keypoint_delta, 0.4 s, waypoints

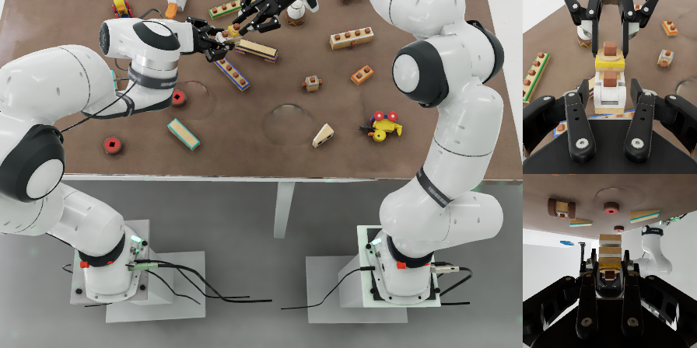R -57 961 793, -80 40 -46, 52 5 -85, 31. L -97 983 769, 70 57 44, 52 2 -85, 53. Camera 1153, 0 93 36, 100 0 0

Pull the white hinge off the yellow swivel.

R501503500515500473483497525 L500497501498500506502499498
